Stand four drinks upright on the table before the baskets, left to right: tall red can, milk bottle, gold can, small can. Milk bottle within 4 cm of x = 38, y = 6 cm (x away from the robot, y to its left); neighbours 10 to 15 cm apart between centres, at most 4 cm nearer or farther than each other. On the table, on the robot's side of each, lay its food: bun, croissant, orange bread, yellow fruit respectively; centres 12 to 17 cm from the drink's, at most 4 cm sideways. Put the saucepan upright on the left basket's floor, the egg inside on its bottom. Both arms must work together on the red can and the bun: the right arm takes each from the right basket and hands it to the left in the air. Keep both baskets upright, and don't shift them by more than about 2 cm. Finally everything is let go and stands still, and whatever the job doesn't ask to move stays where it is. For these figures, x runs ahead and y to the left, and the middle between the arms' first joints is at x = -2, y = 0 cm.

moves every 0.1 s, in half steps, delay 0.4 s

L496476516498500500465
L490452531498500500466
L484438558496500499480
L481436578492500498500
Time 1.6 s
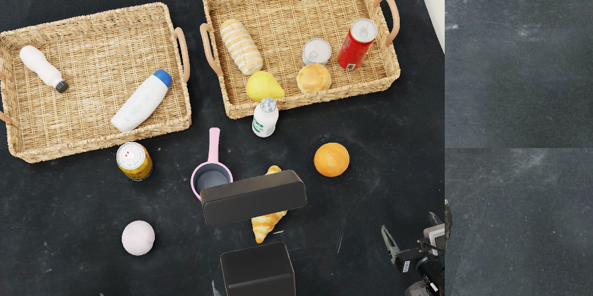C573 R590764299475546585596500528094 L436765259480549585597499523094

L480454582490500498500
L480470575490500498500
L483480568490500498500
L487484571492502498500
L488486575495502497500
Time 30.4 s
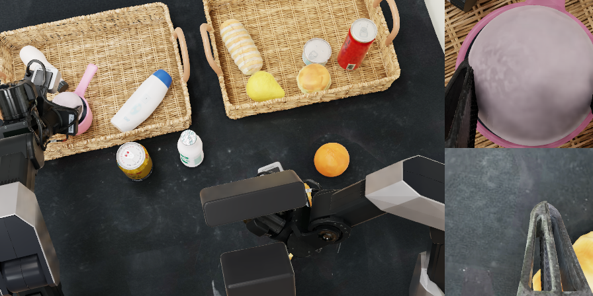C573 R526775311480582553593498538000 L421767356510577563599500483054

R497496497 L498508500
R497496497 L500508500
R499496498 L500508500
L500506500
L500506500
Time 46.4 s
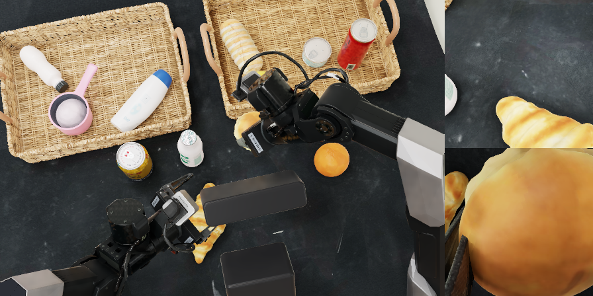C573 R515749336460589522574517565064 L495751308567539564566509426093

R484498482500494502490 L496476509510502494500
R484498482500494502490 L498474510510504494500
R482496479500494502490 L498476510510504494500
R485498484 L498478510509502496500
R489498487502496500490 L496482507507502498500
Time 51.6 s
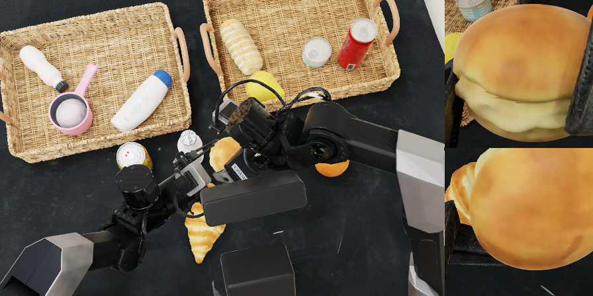C573 R508739321452586517563521575088 L505744322579515560557518420067

R568528519505498495500 L442532461494504501490
R566524518507500498500 L444532461492504500490
R566526518507500498500 L444532461492504500490
R566528516507500498500 L442532461494504501490
R544516513 L463520476
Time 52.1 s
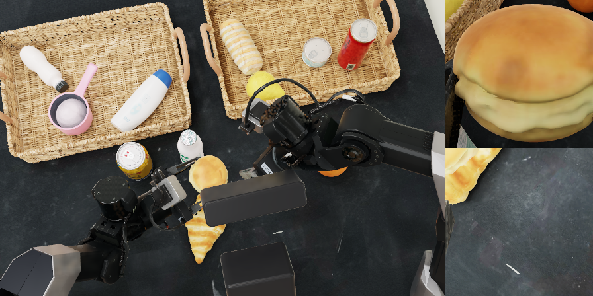C573 R521742324455587520562515577093 L494752314581519555553513416067

R545516511505502497500 L464522477496500501490
R548524514507498498500 L458530469494504499490
R562534515505500495500 L447542462491504502490
R543518510 L466528477495502503490
R542518512504502499500 L468532478492502500490
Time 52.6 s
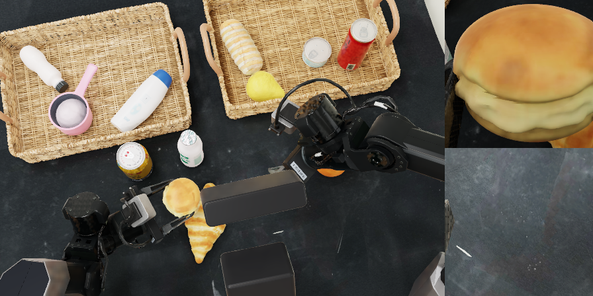C573 R533748328456586524562510578093 L483758306584521550550508414067

R548526516506498499500 L462540470492506498490
R558532514505500495500 L456550469489504502490
R543520510 L468538478489502502490
R535516509505502497500 L481532487492500500490
R531516508 L485532492
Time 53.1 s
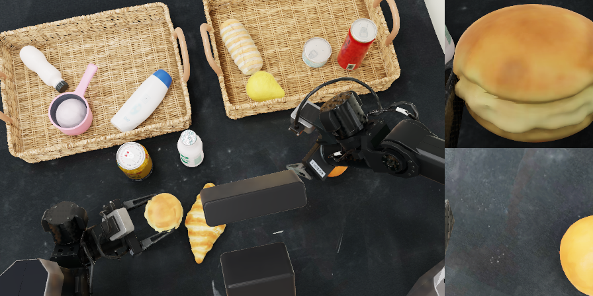C573 R542754330457586526561507579093 L474765300586523546546506411067

R530516505 L487534493
R525512506502500499500 L490530491
R521510505 L494524492
R520510503502500499500 L493518494496500499490
R517508504 L493516494
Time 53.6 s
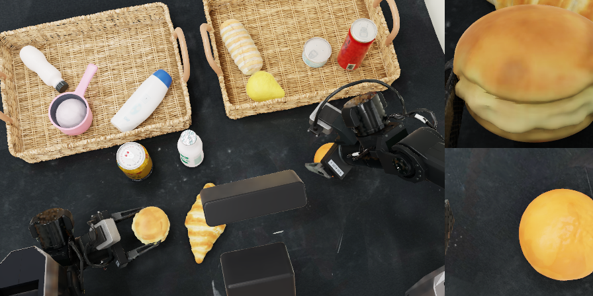C573 R552760333459587528561503579093 L468774296587526543544502410067

R516508504502500499500 L493516496
R516508504 L495516497
R512508501 L495514497
R508504500 L497508497
R504502499 L499504498
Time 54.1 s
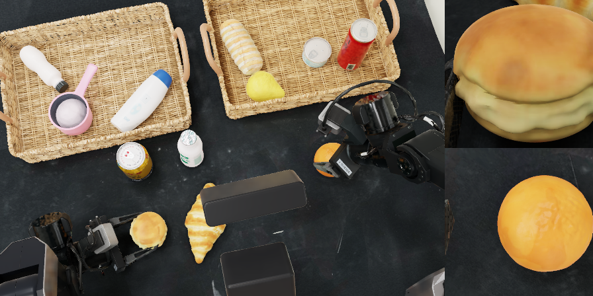C573 R555762334459586530561501579093 L466778294587526542544500410067

hold
hold
hold
hold
hold
